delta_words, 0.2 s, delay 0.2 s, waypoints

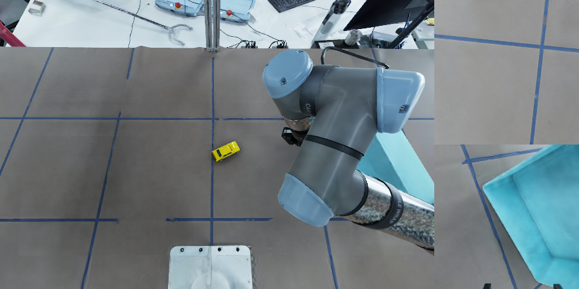R 286 486 172, 56 82 -13, 76 -57 -32, 66. L -888 451 227, -4 100 -1, 100 4 9, 88. Camera 691, 1 94 35, 100 -1 0

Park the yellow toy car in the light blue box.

R left 130 down 50 away 40 tipaway 1 cw 24 tipleft 26 open 15
